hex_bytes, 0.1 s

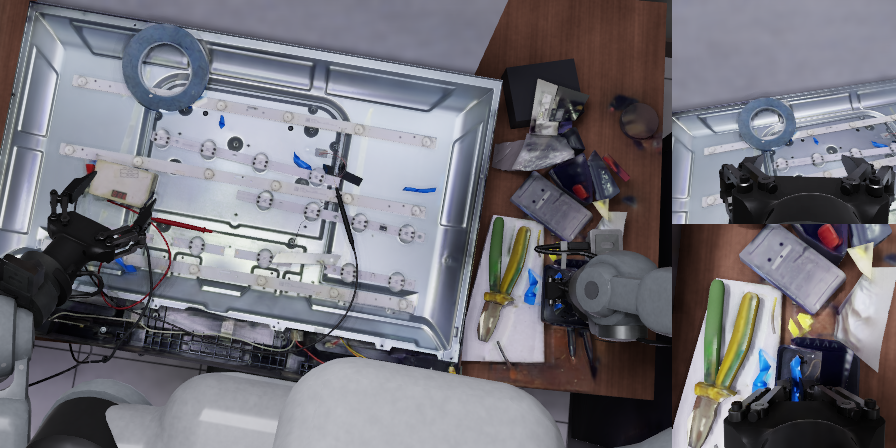R 343 1324 124, 0 100 9, 100 0 1, 12. L -282 1119 241, 35 57 74, 91 -1 -42, 89. Camera 1361, 0 99 17, 100 0 0

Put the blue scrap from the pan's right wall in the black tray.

7FC7FD7F9800800800E498008008008008008000BE
